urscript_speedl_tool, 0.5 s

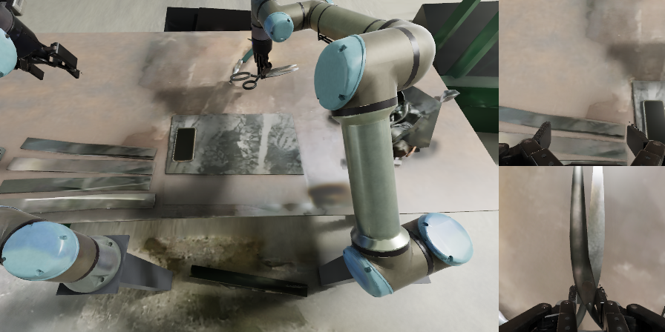R 57 667 829, 4 100 1, 37 0 -93, 25. L -484 421 510, -2 95 31, 100 0 4, 87. Camera 749, 1 87 50, 100 -1 0

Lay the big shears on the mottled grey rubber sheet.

speedl(in_tool([-0.214, 0.302, 0.020, -0.02, 0.00, 0.41]), a=5) # right
rq_move(255) # right
speedl(in_tool([0.000, 0.000, 0.000, 0.00, 0.00, 0.00]), a=5) # left
rq_move(1) # left
